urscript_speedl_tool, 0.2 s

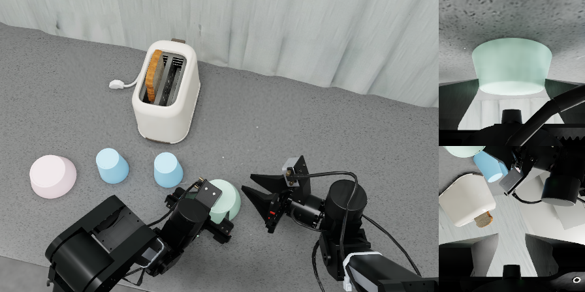R 79 760 262, -87 16 47, -49 -46 -74, 40. L 2 946 274, 43 66 61, -82 0 57, 83. Camera 991, 2 91 41, 100 -2 0

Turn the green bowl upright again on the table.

speedl(in_tool([0.000, 0.000, 0.000, 0.00, 0.00, 0.00]), a=5) # right
rq_move(133) # right
speedl(in_tool([-0.030, 0.002, -0.021, 0.03, -0.02, -0.05]), a=5) # left
rq_move(35) # left
